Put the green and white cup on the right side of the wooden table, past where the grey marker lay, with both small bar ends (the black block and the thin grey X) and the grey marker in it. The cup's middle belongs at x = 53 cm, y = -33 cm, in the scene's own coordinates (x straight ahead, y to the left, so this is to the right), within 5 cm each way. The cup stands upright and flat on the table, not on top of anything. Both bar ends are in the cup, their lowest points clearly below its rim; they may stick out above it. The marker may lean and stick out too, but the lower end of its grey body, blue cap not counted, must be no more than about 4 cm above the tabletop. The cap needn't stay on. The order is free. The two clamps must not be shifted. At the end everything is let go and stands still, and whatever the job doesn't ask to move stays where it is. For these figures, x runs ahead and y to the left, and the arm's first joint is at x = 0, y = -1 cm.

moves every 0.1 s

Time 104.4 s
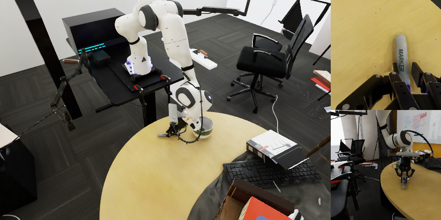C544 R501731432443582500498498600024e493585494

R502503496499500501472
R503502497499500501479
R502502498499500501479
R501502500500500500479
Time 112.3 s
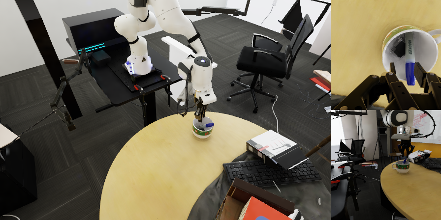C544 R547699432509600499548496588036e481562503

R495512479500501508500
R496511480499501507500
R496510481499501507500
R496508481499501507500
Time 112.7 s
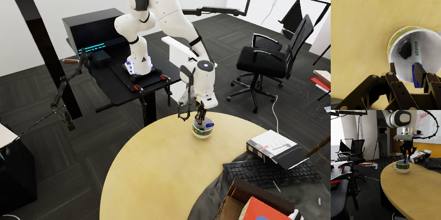C544 R546701429505600501547496588036e483565501

R496508481499501507500
R496506484499501506500
R496506486498501505500
R496505489498501504500
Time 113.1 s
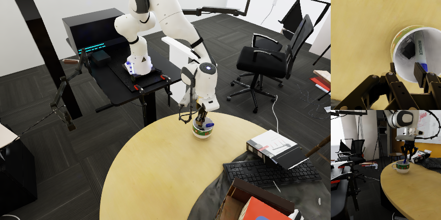C544 R546702427504600503547496588036e484567500

R496504490498501504500
R495503491498501504500
R495503492498501504500
R496503493498501504500
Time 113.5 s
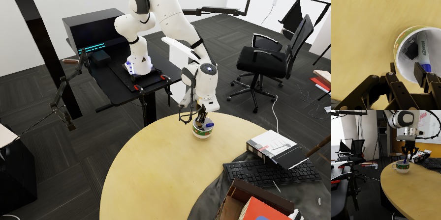C544 R546703426502600502548498588036e484568499

R498502496498501503500
R500501498
hold
hold
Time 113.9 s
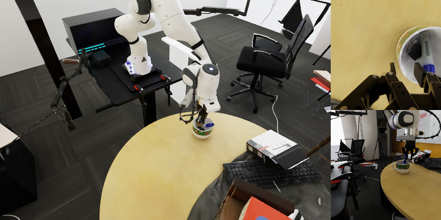C544 R546703425499600500548500587036e485569499

hold
hold
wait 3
R499511501
R499523501
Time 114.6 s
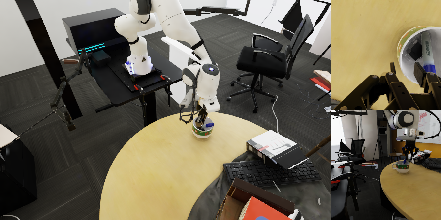C544 R545704425499600500549500587036e486569499

R500534501
R501541499
R503538497
R504533495
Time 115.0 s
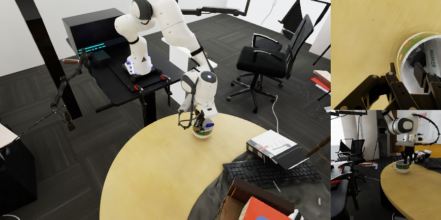C544 R544714426498600502548499588036e487574496

R505522494
R505514494
R505507494498500498494
R505503495498500498494
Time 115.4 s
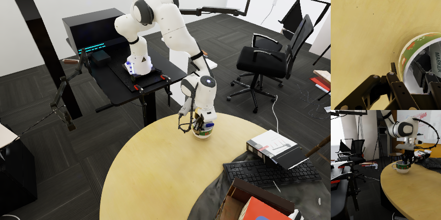C544 R544718426498600502548499588032e488577495

R504501495498500498491
R504501496498500498495
R503501496499500498491
R502501498499500499494
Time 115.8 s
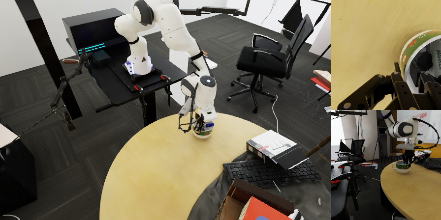C544 R545718425499600501548500588021e488577495

R501501499500500499477
R501501499500500500481
R501501500500500500484
R500500500500500500490
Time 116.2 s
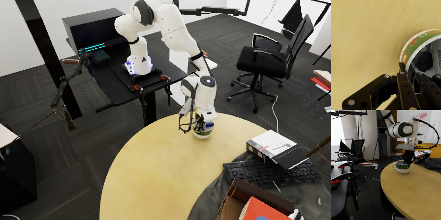C544 R545718425500600500548500588009e488577495

R500500500500500500490
R500500500500500500490
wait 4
R500494499
R499489499
R488482495
R477475490
R463475486
R454475485
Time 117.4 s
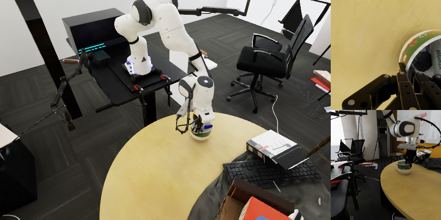C544 R540717421500600499549501587009e486577494

R449478487
R448479491
R450480494
R452480496
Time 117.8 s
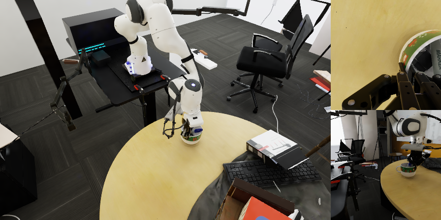C544 R526716414499600499549501587009e480576492

R453481496
R454481495
R454481495
R454481494
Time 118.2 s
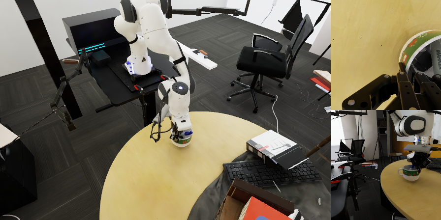C544 R512716408498600500549501587009e474575490

R454481494
R455482494
R455482494
R456482494
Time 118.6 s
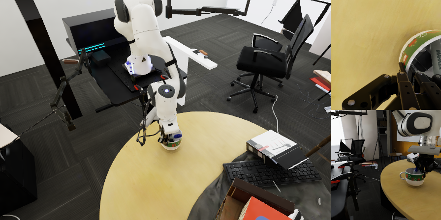C544 R498716403498600499549502587009e468575488

R457482493
R458482491
R459482490
R459483488501499497491
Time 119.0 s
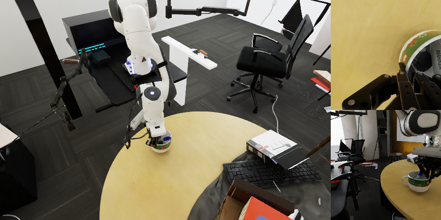C544 R484715399498600499549502587009e462575487

R459484488502499497491
R459486487502500498491
R460488486502500498491
R463490486502500498491
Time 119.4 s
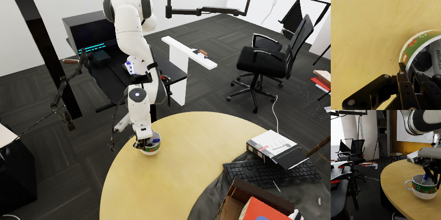C544 R470714394497600498549503587009e456575486

R475492490502499497491
R480496492502499497491
R485499493503499497491
R487500494503499497491
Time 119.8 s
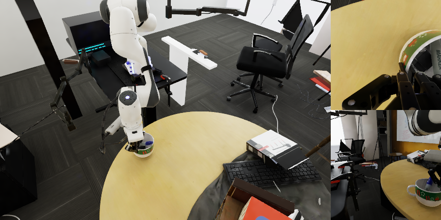C544 R462715392497600499549502587009e453577485

R489499494502500497491
R492497495502500497491
R495497496502500497491
R498497498502499497491
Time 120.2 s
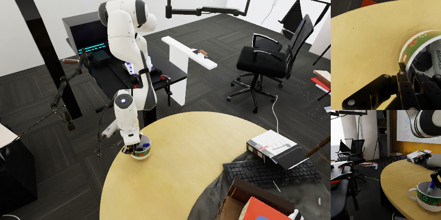C544 R458717390498600499549502587009e451580484

R499499499502499497491
R499502499502499497491
R499502500
R499504500
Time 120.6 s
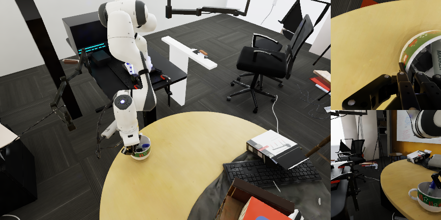C544 R458718389498600499548502587009e451581483

R500505500
R500504501
R501503501
R501503502
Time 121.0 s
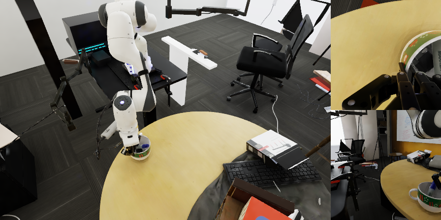C544 R458718389498600499548502588009e451581483

R501502502
R501502502
R501502502
R502502502
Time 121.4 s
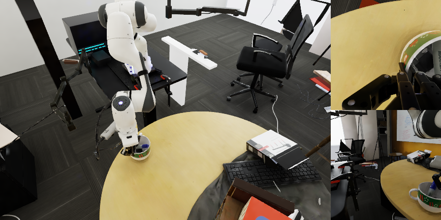C544 R457718389499600500548500588009e451582483

R502502503
R502502503
R502502503
R502502503
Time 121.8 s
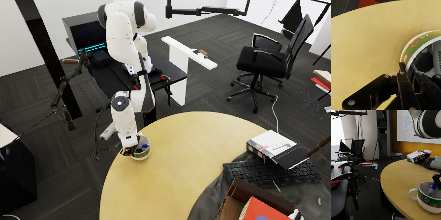C544 R457718389500600500548500588009e450582483

R502501503
R502501503
R502501503500500500521
R502501503500500500521
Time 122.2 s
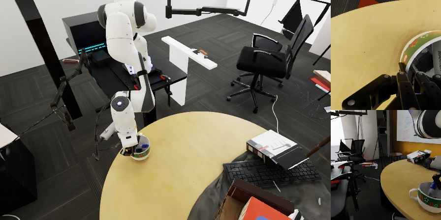C544 R458719389500600501548499588014e450582483

R502501503500500500520
R500497499499501501512
R497493496
R497491495
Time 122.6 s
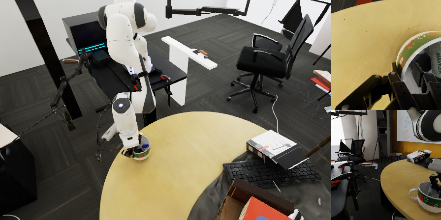C544 R459721391501600502548498588030e450583482

R497491495
R497492496
R497494498
R498497500
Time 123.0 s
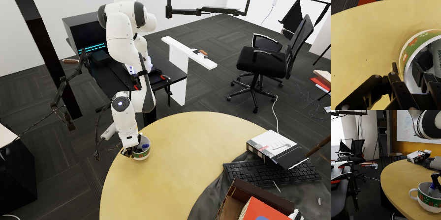C544 R458719389501600500548499587030e450582483

R498500502
R499501503
R500487503
R501472503
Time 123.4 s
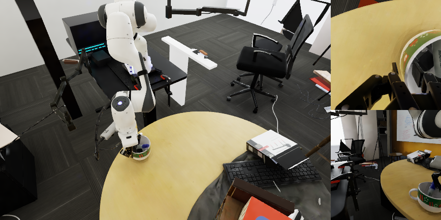C544 R458718389500600500549500587030e450581483

R501451503500499500540
R500435505501499500540
R500426508502499500540
R501423510503499500540
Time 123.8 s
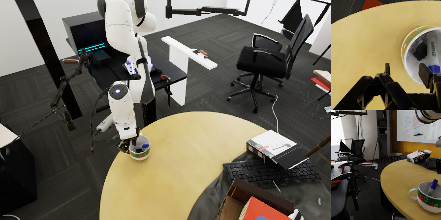C544 R457701387499600498549502587055e451573488

R502445511503500499538
R504469511503500499529
R504491511503499498521
R504503509503499498512
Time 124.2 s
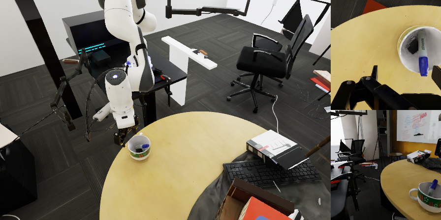C544 R457689388498600499549502587086e451566493

R504506507503499498500
R504503504
R503501502
R502501500
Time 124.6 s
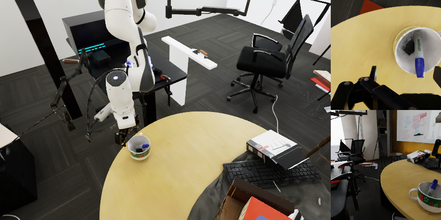C544 R458690390499600501549500587088e451566493

hold
R499500498
R499500497
R499500497
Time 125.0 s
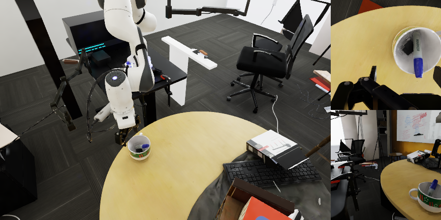C544 R458690390500600501548499588088e450566493

R500500497
R501500497
R501501497
R500501498
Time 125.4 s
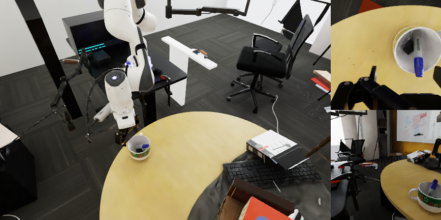C544 R458690390500600501548499588088e450566493

R500502498
hold
hold
hold
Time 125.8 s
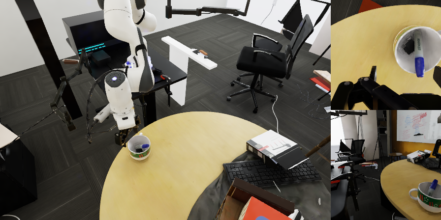C544 R458690389500600501548499588088e450566492

hold
hold
hold
hold
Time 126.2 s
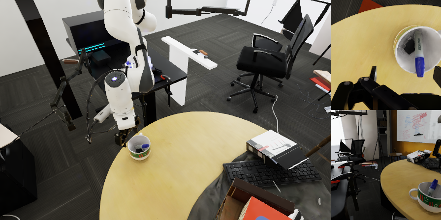C544 R458690389500600501548499588088e450566492

hold
hold
hold
hold
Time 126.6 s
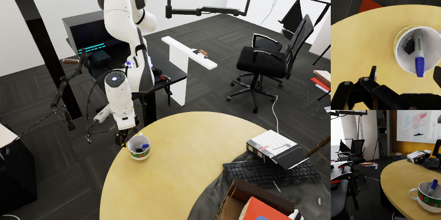C544 R458690389500600501548499588088e450566492

hold
hold
hold
hold
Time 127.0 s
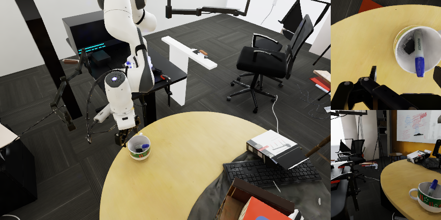C544 R458690389500600501548499588088e450566492

done
